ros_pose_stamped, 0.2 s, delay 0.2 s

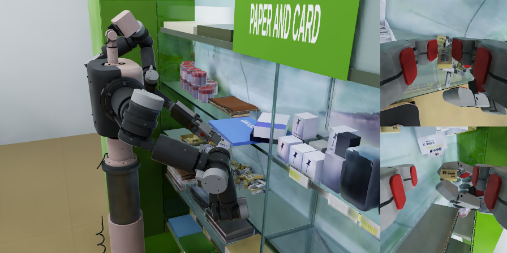R 420 -51 106, 43 89 13, -90 40 18, 106. L 448 -19 127, 62 -56 -55, -21 -79 57, 25. Camera -225 -1331 744, 35 87 -34, 93 -38 0
right_pose: {position: {x: 0.4199, y: -0.0513, z: 0.1061}, orientation: {x: -0.298, y: 0.586, z: 0.458, w: 0.598}}
right_gripper: {position: 0.1060}
left_pose: {position: {x: 0.4478, y: -0.0186, z: 0.1271}, orientation: {x: 0.881, y: 0.010, z: 0.347, w: 0.322}}
left_gripper: {position: 0.0249}

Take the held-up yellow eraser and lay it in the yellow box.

right_pose: {position: {x: 0.4179, y: -0.0586, z: 0.1135}, orientation: {x: -0.298, y: 0.587, z: 0.457, w: 0.598}}
right_gripper: {position: 0.1057}
left_pose: {position: {x: 0.4484, y: -0.0116, z: 0.1322}, orientation: {x: 0.880, y: 0.012, z: 0.347, w: 0.323}}
left_gripper: {position: 0.0247}
